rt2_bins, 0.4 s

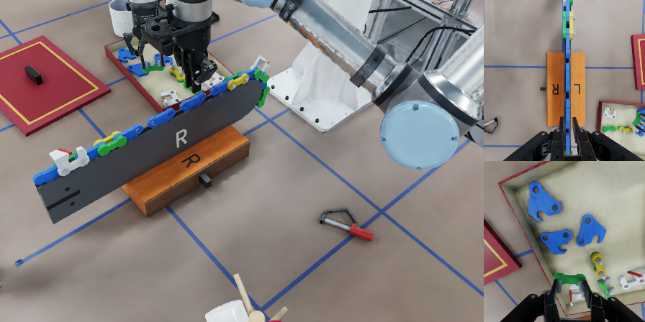R 368 -333 72, 12 29 -95, -92 40 0, 50. L 455 -25 241, 0 0 -100, 0 -100 0, 20. Camera 936 621 904, -47 -46 -75, -75 66 7

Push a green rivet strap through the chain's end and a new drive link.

0 128 128 128 128 128 128 225 134 116 142 89 133 96 196
